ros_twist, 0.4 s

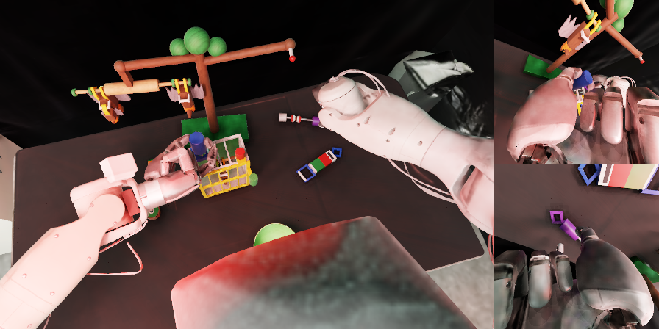R 562 -299 54, -9 -23 -97, -93 37 0, 44, tips -48 -70 200, -43 -121 199, -23 -78 100, -3 -80 92, 15 -86 82. L 482 62 246, 88 -47 -4, -47 -88 6, 27, tips -42 84 194, -42 120 196, -19 78 98, 0 79 93, 19 85 82. Camera 190 34 806, 35 -10 -93, -27 -96 0

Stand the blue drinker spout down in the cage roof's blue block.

right_twist: {linear: {x: 0.000, y: 0.000, z: 0.000}, angular: {x: 0.00, y: 0.00, z: 0.00}}
right_gripper: {position: 0.046}
right_thumb: {thumb_x: 0.000, thumb_y: 0.000, thumb_z: 0.000}
right_index: {index_x: 0.000, index_y: 0.000, index_z: 0.000}
right_middle: {middle_x: 0.000, middle_y: 0.000, middle_z: 0.000}
right_ring: {ring_x: 0.000, ring_y: 0.000, ring_z: 0.000}
right_little: {little_x: 0.000, little_y: 0.000, little_z: 0.000}
left_twist: {linear: {x: 0.001, y: 0.001, z: -0.014}, angular: {x: 0.02, y: -0.04, z: 0.00}}
left_gripper: {position: 0.000}
left_thumb: {thumb_x: 0.000, thumb_y: 0.000, thumb_z: 0.000}
left_index: {index_x: 0.000, index_y: 0.000, index_z: 0.000}
left_middle: {middle_x: 0.000, middle_y: 0.000, middle_z: 0.000}
left_ring: {ring_x: 0.000, ring_y: 0.000, ring_z: 0.000}
left_little: {little_x: 0.000, little_y: 0.000, little_z: 0.000}
